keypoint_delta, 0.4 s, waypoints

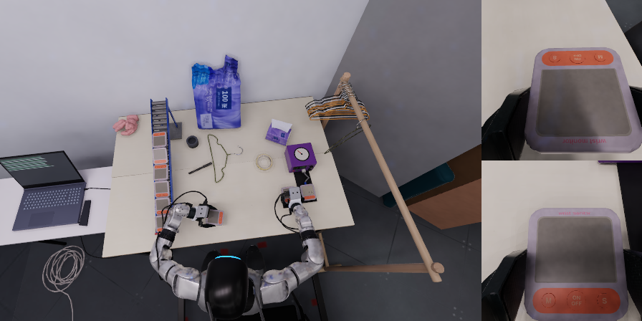R 224 1117 332, -11 66 74, 99 0 14, 70. L -141 1082 214, 82 57 -8, -9 -1 -100, 70. Camera 1145, -1 91 42, 100 2 0

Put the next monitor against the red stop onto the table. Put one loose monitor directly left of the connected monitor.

R506505502516497506492495500 L510534504495502507498502481
